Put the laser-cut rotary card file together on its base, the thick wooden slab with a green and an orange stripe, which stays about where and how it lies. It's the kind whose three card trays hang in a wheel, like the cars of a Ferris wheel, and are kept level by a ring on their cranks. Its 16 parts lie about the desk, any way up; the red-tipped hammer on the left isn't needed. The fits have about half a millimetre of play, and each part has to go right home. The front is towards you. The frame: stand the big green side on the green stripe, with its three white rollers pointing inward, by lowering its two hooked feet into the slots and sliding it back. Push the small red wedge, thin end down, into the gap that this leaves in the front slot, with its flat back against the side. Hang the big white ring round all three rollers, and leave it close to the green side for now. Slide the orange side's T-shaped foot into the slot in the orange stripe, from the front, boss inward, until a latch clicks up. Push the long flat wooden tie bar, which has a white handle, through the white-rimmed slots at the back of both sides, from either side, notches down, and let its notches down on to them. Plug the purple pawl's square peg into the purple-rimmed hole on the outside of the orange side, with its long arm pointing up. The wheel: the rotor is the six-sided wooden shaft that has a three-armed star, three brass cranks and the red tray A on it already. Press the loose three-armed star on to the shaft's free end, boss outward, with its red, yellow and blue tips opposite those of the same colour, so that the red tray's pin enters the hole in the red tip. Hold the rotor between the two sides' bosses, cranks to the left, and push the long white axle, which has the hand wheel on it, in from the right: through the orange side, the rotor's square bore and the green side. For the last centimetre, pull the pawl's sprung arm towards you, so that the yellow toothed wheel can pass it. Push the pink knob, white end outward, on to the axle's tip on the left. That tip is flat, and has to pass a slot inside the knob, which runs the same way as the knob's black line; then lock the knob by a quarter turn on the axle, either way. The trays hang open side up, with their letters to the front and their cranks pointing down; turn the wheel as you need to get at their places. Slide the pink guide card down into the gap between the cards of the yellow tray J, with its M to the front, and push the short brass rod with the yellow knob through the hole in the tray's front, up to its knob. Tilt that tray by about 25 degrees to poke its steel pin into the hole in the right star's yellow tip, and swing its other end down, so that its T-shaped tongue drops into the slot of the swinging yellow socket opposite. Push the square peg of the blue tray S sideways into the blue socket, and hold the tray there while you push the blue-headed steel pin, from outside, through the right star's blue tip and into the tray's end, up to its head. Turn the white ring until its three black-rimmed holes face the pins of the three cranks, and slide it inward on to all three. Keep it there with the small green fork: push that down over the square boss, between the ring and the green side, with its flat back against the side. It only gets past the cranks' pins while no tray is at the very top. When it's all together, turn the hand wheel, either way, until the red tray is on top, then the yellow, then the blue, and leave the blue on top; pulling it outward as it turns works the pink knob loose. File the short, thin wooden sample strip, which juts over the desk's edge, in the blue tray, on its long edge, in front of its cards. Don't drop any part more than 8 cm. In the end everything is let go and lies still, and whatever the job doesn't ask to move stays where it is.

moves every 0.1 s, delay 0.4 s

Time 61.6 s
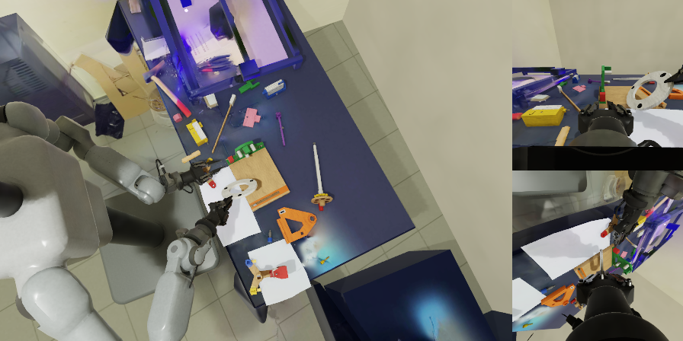C576 R485806303541567562471446579008e445729167 L473825337585528545547500412027e335783350

R505483533492496496493
R507492531485496496493
R504488530492496496493
R502490530493495497493
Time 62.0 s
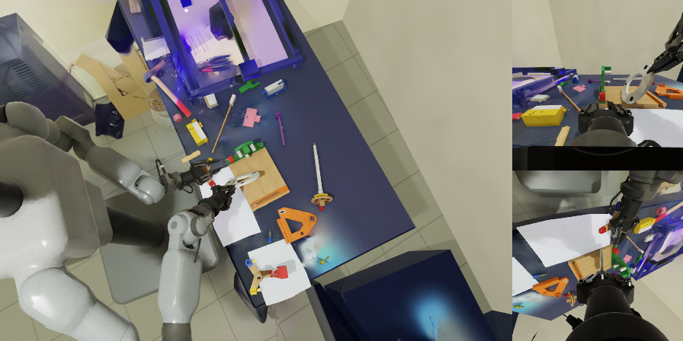C576 R487801312541574554465458584008e454732179 L473825337585528545547500412027e335783350

R504498522489496497493
R505494528491496496493
R500495520495498498493
R500498515495498499493e510489525
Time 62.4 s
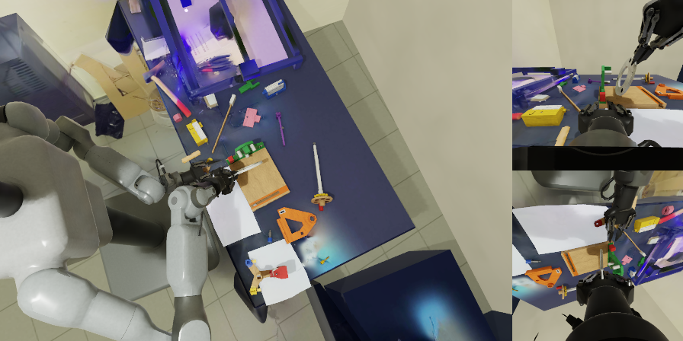C576 R490799320542579544460473588008e463733196 L473825337585528545547500412027e335783350

R502499513495498498493e510486525
R504496514495498497493
R502497512496498498493
R501498510496498499493
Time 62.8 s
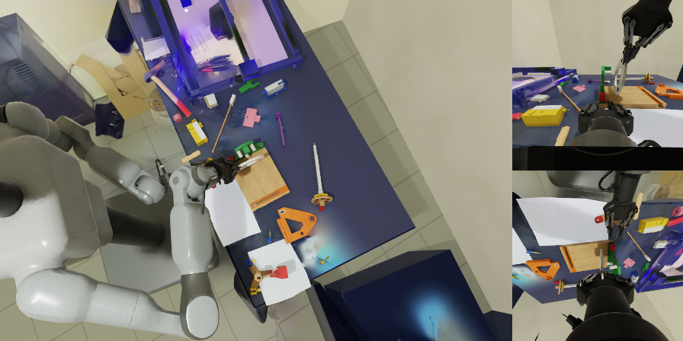C576 R491799327543583535456486589008e468731210 L473825337585528545547500412027e335783350

R501499508496499499493e506485517
R501498509497499499493e507482517
R502497509497499498493
R501498508
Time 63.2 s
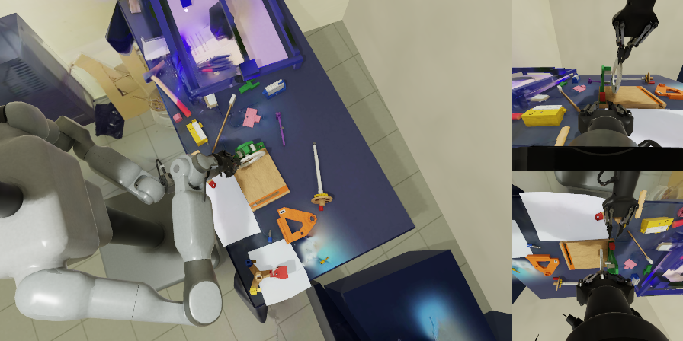C576 R493798331545584530454492588008e471727217 L473825337585528545547500412027e335783350

R499499505
R499499502e502492503
Re502492502
R500498501
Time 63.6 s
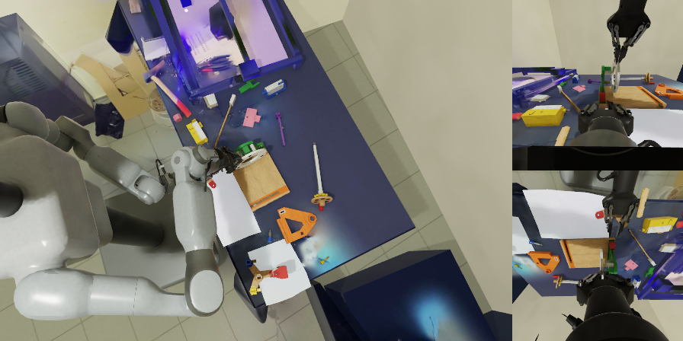C576 R493798333545585527453497588008e473723222 L473825337585528545547500412027e335783350

R499499502
hold
hold
hold
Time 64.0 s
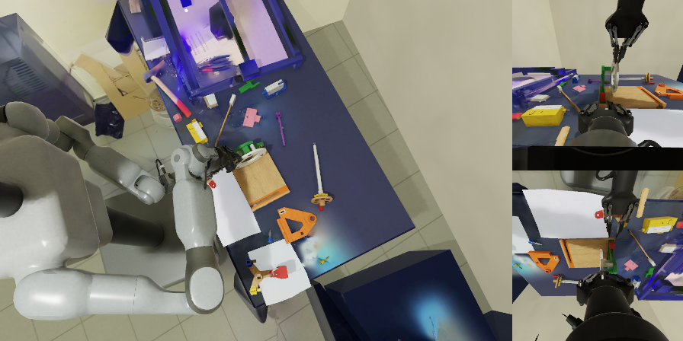C576 R493798334545585526453498588008e473721224 L473825337585528545547500412027e335783350

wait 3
R498499503
R497498505500500499493
R497498505
R498499504e503486508
R500500503e504482508
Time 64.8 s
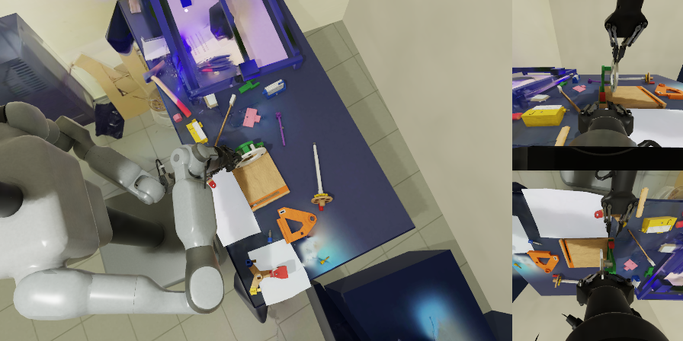C576 R493798334546585527453498588008e473721224 L473825337585528545547500412027e335783350

R501500502
hold
R500500501
R499500501e502487505
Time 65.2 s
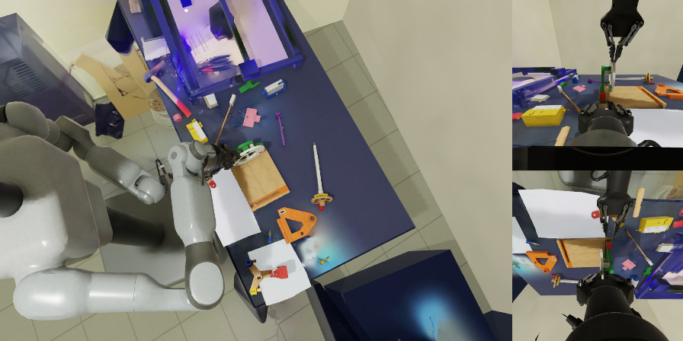C576 R492797336546585527453497588008e474719227 L473825337585528545547500412027e335783350

Re503484506
R500499501
hold
R499501501
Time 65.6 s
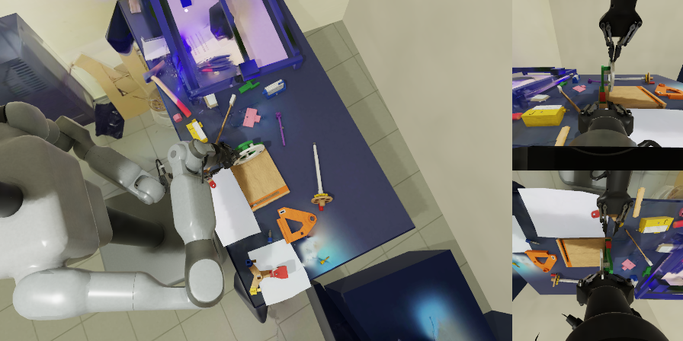C576 R492797337546585527453498588008e474716228 L473825337585528545547500412027e335783350

R500501501e501490505
Re501488506
hold
hold
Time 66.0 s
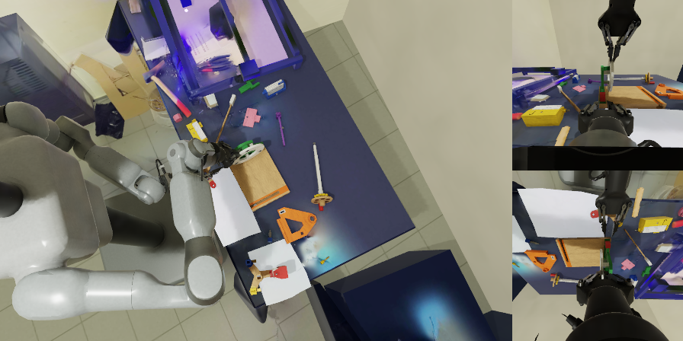C576 R491797337546584527453498588008e475712230 L473825337585528545547500412027e335783350

hold
hold
R498500503498500499493
R497499506497501499493
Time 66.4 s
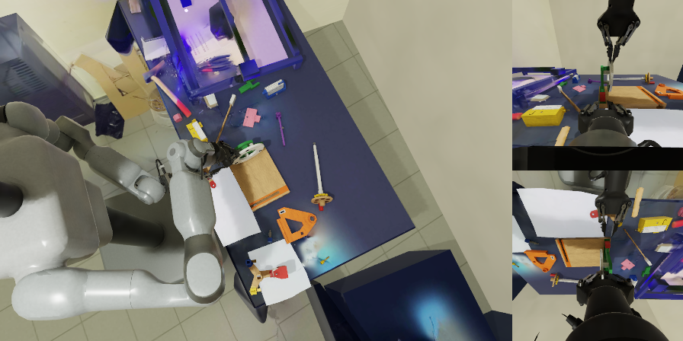C576 R491797338546584527453498588008e475709231 L473825337585528545547500412027e335783350

R496499508
R496500508e500491512
R495501508501499499493e500490510
R494501509501498498493
R495500509500499501493
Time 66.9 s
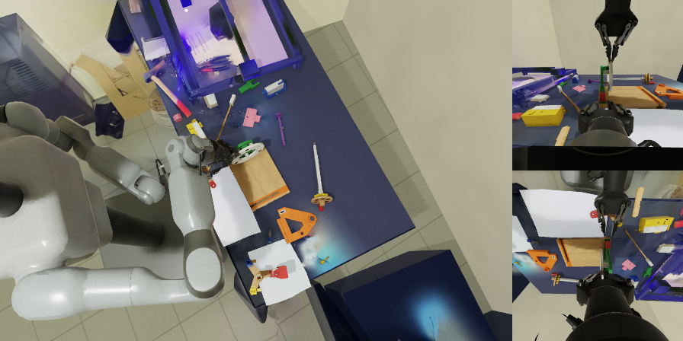C576 R491797338548585524454501589008e475709234 L473825337585528545547500412027e335783350

R495499510499499504493
R495499509500499504493
R494500508501499500493e499493507
R496501505501499497493e499493507
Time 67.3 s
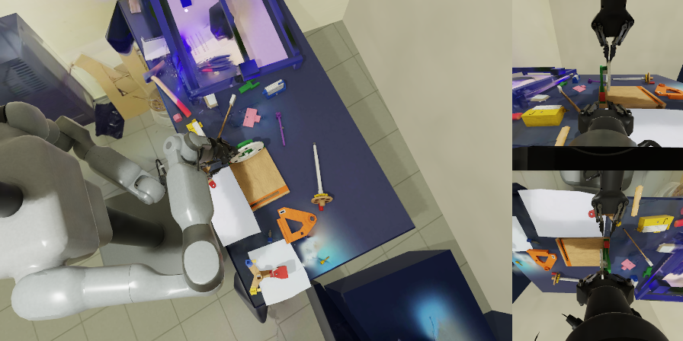C576 R490797340549584523455502589008e475706237 L473825337585528545547500412027e335783350

R496501503
R498500501
hold
hold
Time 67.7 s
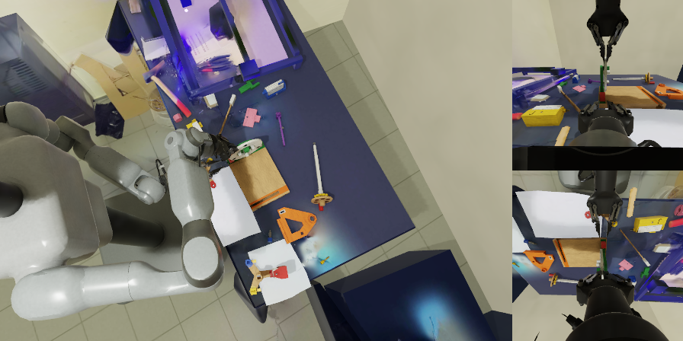C576 R489797343547585523454501589008e475705239 L473825337585528545547500412027e335783350

hold
R499500500500500500514
hold
R500500500500500500506
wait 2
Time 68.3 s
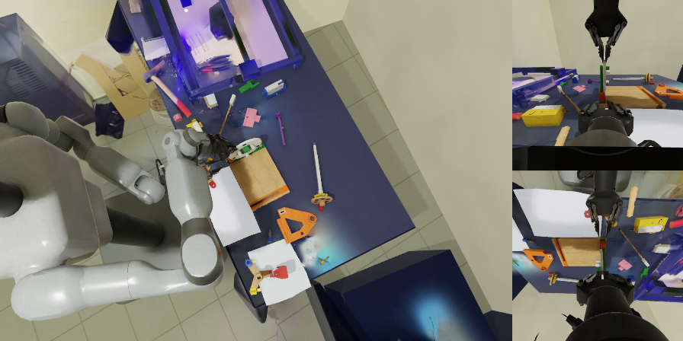C576 R488797343548584524453501589008e475705240 L473825337585528545547500412027e335783350

hold
hold
hold
R490483495
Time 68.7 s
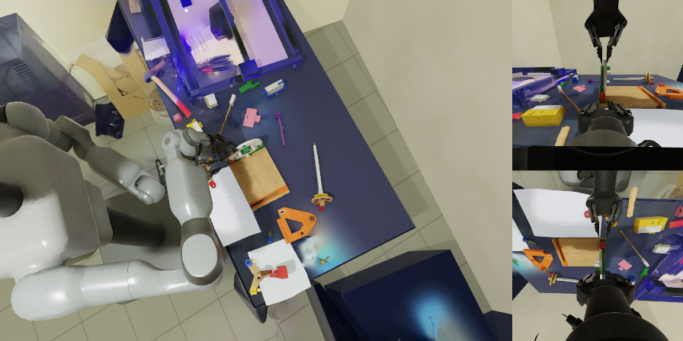C576 R488797343548584524453501588016e475704240 L473825337585528545547500412027e335783350

R481466491
R486472496e501478496
R496489500e500486499
R501499498
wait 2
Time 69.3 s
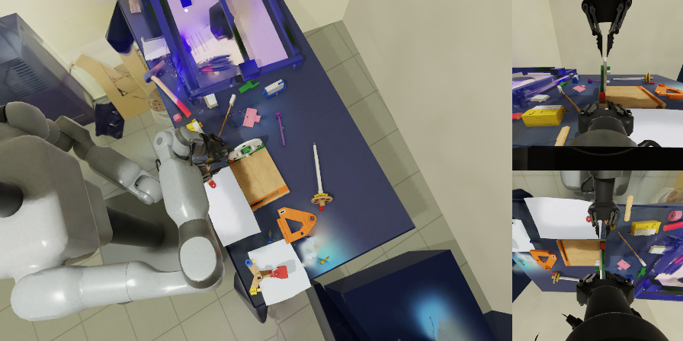C576 R484790341548585524454501589016e475701239 L473825337585528545547500412027e335783350

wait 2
R511501489500504501540
R522501479500508501540
R529501472500511501533
R521500480499508500514e500486491
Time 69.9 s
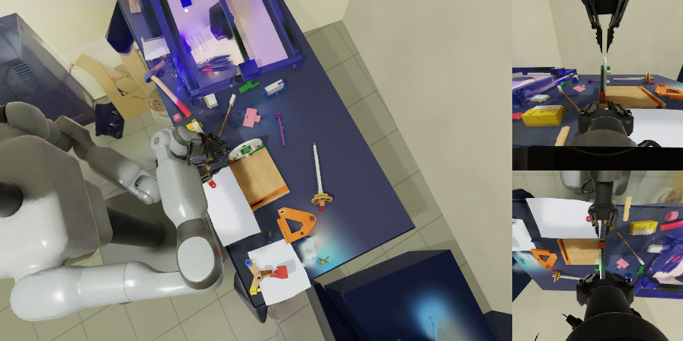C576 R483788341548584524453501588016e475698238 L473825337585528545547500412027e335783350

R521504481499508500505e500485494
R525507479500508500500
R529511473500510501500
R520509480499508501500
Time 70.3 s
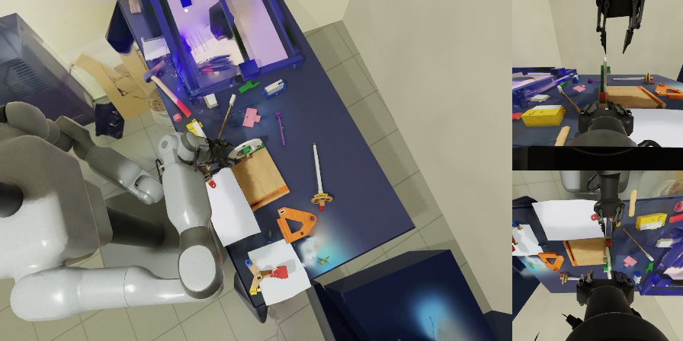C576 R491790332548586518464501593058e475697233 L473825337585528545547500412027e335783350

R518512482499507501500e500495496
R520517480500508501500e500496496
R527519475499509500500
R519513482499506500500
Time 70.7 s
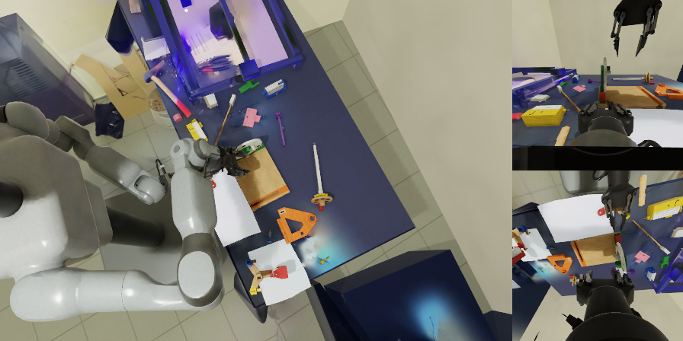C576 R499792326550586513473501596059e475695230 L473825337585528545547500412027e335783350

R516515482500506501500
R519519480500508501500
R524523475499510501500e500507496
R516516483499506500500e500503499
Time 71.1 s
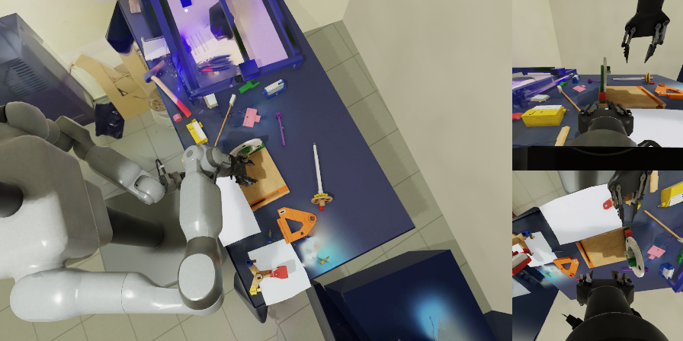C576 R506798318550586508483501598059e476695228 L473825337585528545547500412027e335783350

R517515483499506500500
R520518481500508501500
R524523474500510501500
R516517481500506501500
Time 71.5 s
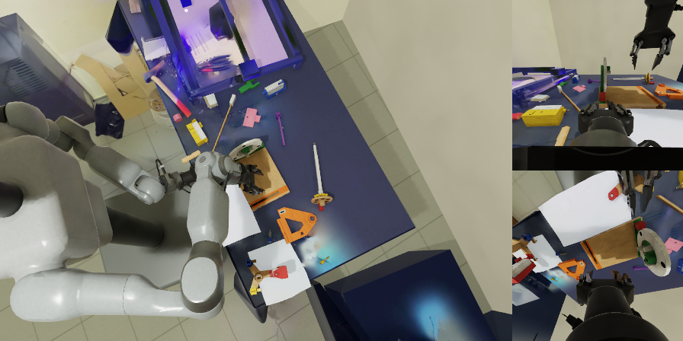C576 R514805310550587502493501600059e476698226 L473825337585528545547500412027e335783350

R515517482499506501500
R519519480499508501500
R522521477499509501500
R515516483500506501500
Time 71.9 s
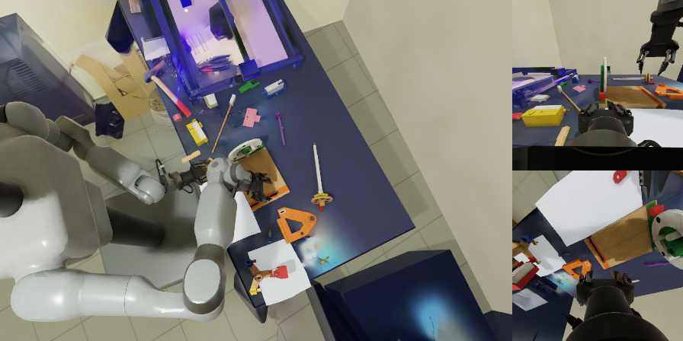C576 R521812303549587498503501600059e476702225 L473825337585528545547500412027e335783350

R513514485500505500500
R512513486500505500500
R511512486499505501500
R509510489499504501500
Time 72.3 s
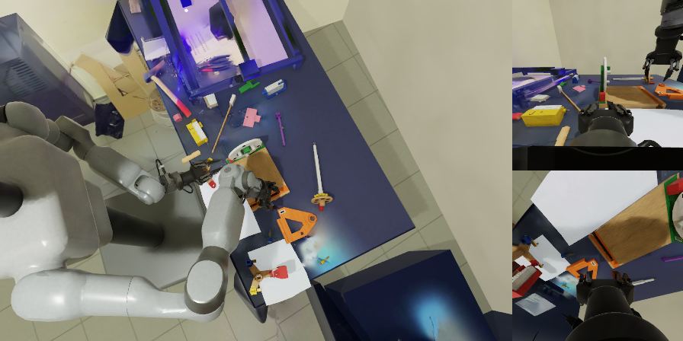C576 R528817297548588493512501599059e476705224 L473825337585528545547500412027e335783350

R508508492500503500500
R505507495
R504506495500502501500
R505505494
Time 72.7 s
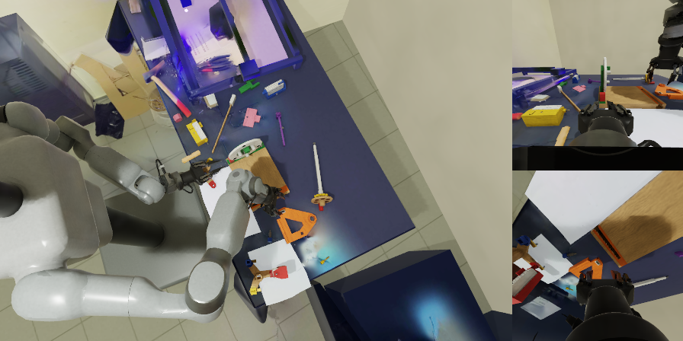C576 R532822292547588490518502598059e475708224 L473825337585528545547500412027e335783350

R505504495500502500500
R504504496
R504504496500502500500
R503503497
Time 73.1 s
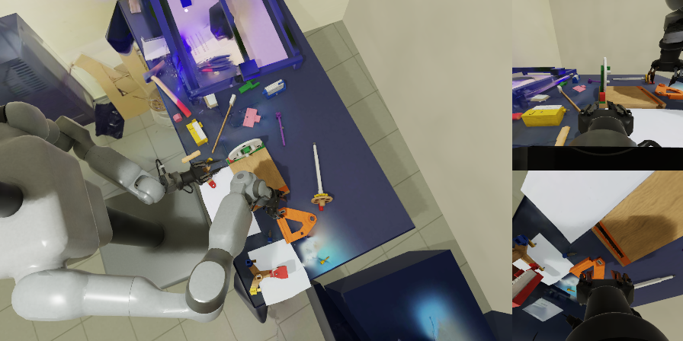C576 R534824290546588489520502598059e475709224 L473825337585528545547500412027e335783350

R501502498
hold
hold
R503508499
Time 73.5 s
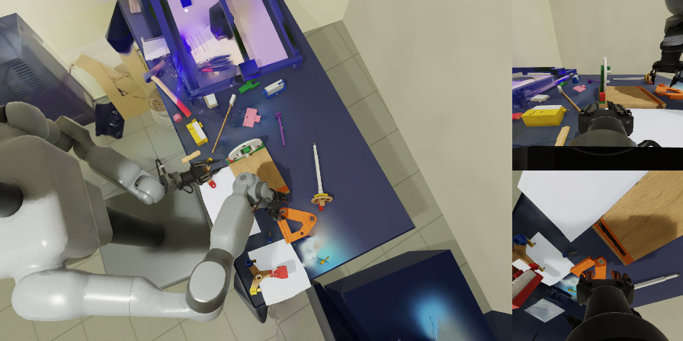C576 R536825289546588488522502597059e475710224 L473825337585528545547500412027e335783350

R506513498
R506515497
R506512497
R504508498
R503506498
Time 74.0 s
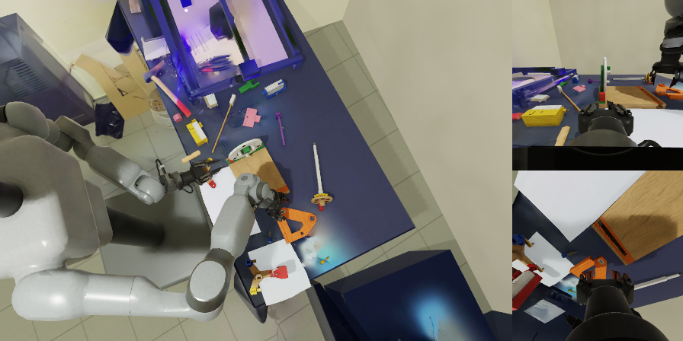C576 R537827288546588488523501597059e475711224 L473825337585528545547500412027e335783350

R503506499
R503507498
R503507498
R503506498
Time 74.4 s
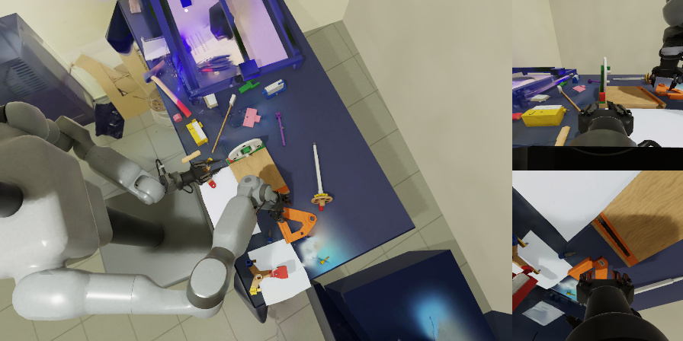C576 R539831288545588488523501597059e475714225 L473825337585528545547500412027e335783350

R503506498
R502504499499500500460
R501502499499500500460
R500500500500500500460
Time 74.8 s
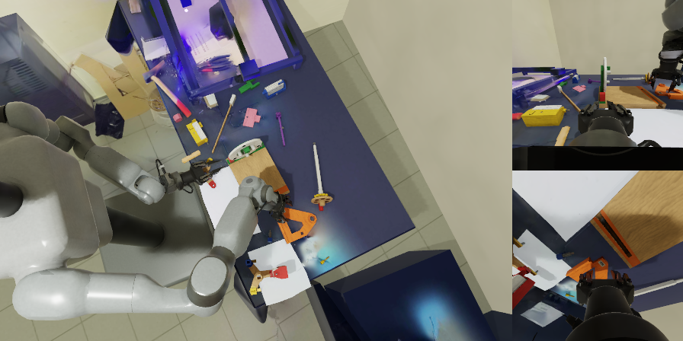C576 R540833287545588488523501597059e474715226 L473825337585528545547500412027e335783350

R500500499500500500460
R501500499500500500460
R501500499500500500460
R500500499
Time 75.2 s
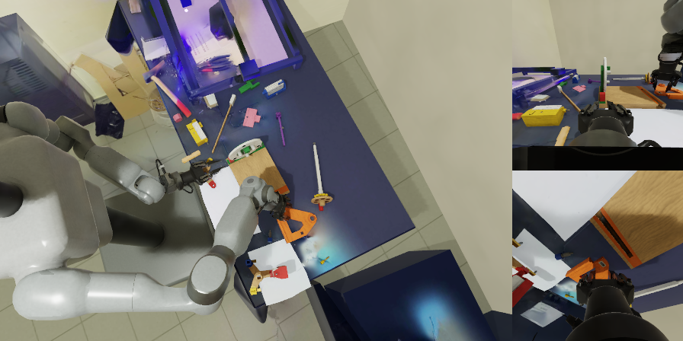C576 R540834287545588488523502597040e474716227 L473825337585528545547500412027e335783350

R500500500
R500500500
hold
hold
L500480500
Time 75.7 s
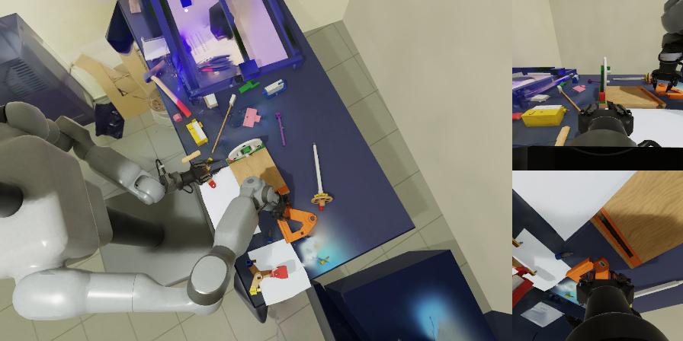C576 R540834287545588488523502597041e474716227 L473825337585528545547500412027e335782351

L500460501
L501448500
L501449500
L500449499
L501448500e498502493
L501467500e498502493
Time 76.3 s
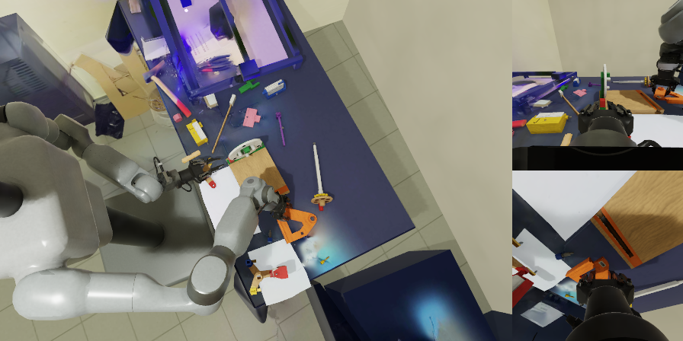C576 R540834287545588488523502597041e474716227 L473815337585529545546501411027e334782352

L500488499
hold
hold
hold
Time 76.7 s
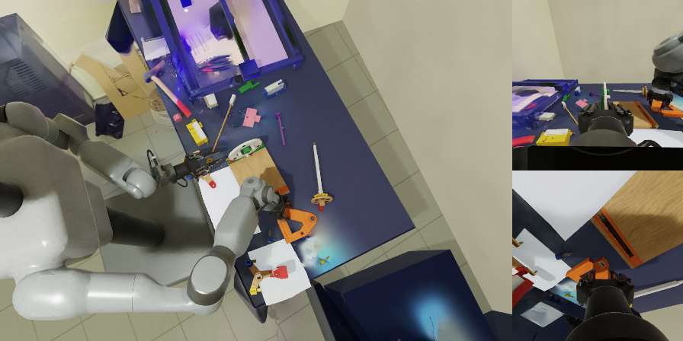C576 R540834287545588488523502597041e474716226 L473797337585528545546501411027e334782352

R498486501499498500490
R496471501499497499490
R500472502
R494474502498492497490
R483473503495486495490
R485480503496489497490
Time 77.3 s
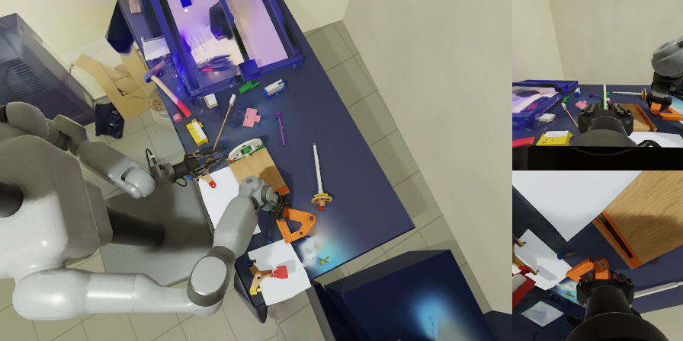C576 R539832287545588487521503598041e475714226 L473795337585528545547501411027e334782351

R485480503496489497490
R483475502495485495490
R477472506495482494490
R477471504494483494490
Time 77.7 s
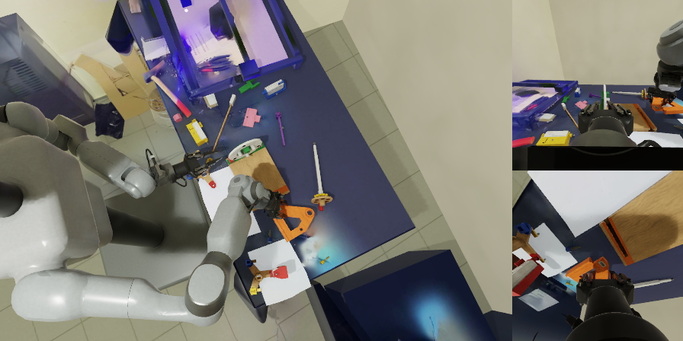C576 R534821289551586491507506600041e475705221 L473795337585528545547501411027e334782351

R476473504494483494490
R477473505495482494490
R476477503495483493490
R477480501495484491490
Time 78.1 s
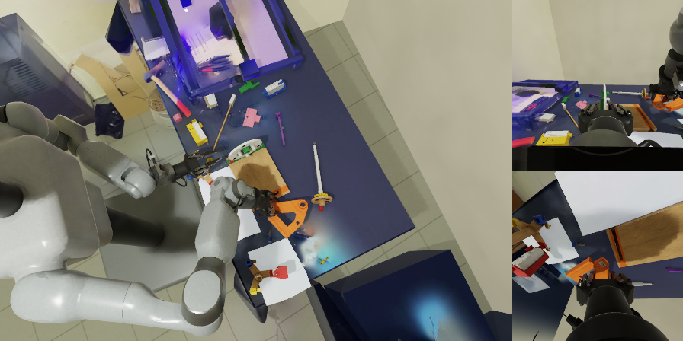C576 R527813291558581496488513598041e475699218 L473795337585528545547500411027e334782351

R475487500495484490490 L500499491506505497521
R475492498496484489490 L500498482511510494521
R475499497497485489490 L500500478513513494515
R474504495497486488490 L500498478514513494500
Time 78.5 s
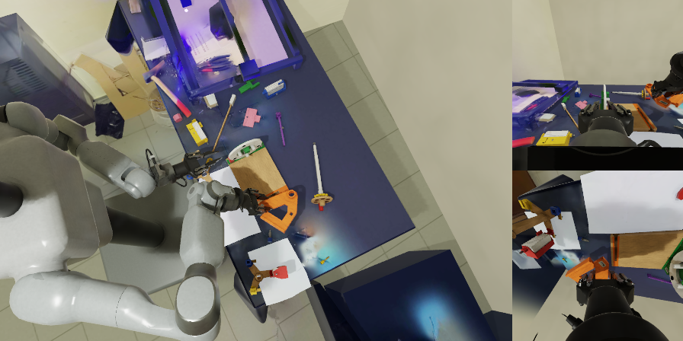C576 R518803293566575506466523591041e474691215 L473795337585528545547500411027e333782352

R474510493498487487490 L500498478514512494500
R473516493498487487490 L500499477513512493500
R474519490497487487490 L500499478513513493500
R474520490497488486490 L500500479514513494500
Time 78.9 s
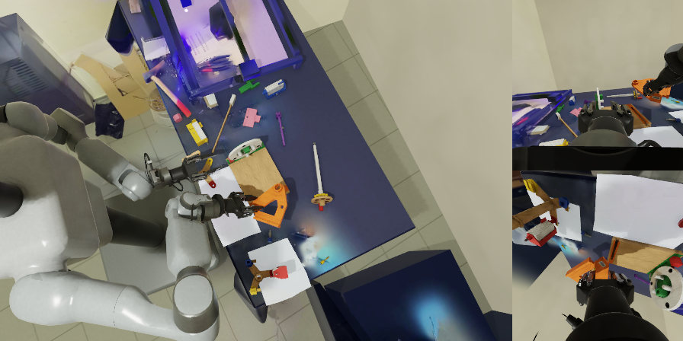C576 R509799293576563518452534581041e474689217 L473794330592515536535511407047e333780357

R475519489496489486490 L500499479514512494500
R477519490494488486490e479585412 L500498478514512493500
R486518470495495488490 L500499478514512493500
R487518470493495488490 L500500479514512494500
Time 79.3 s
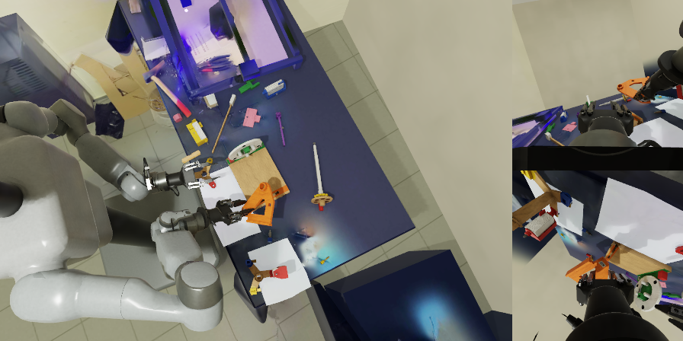C576 R500803291583546532447545572041e475698220 L473793321598500521520526406048e334777364

R486511479491494487490e474534458 L500499479513513494500
R487509479490494487490e476526464 L500498479513513493500e506495509
R488506479489494488490 L500499479514512493500e506496508
R490504480487494487490 L500500480514511494500
